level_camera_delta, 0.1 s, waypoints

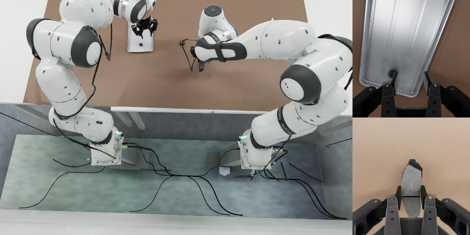R 146 1004 621, 1 100 0, 98 -1 -20, 35. L -162 1019 787, -2 100 0, 95 2 32, 49. Camera 1069, 1 96 29, 100 -1 0

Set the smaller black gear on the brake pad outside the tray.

R498500500500500500465 L486495482500500497501
